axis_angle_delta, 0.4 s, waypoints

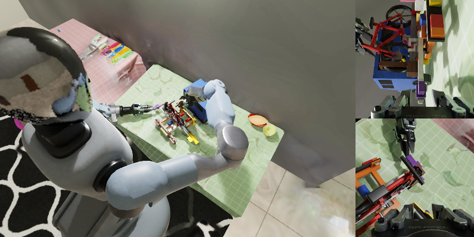R 548 89 161, -6 64 -77, 72 56 41, 28. L 450 243 54, 78 -63 -5, -5 2 -100, 32. Camera -15 -393 1122, 41 36 -84, 67 -75 0

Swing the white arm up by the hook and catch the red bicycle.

right position: 0.0 0.0 0.0; gripper: 2.9
left position: 0.9 -0.5 -0.1; rotation: 0.52 0.03 0.86 0.3; gripper: 3.2
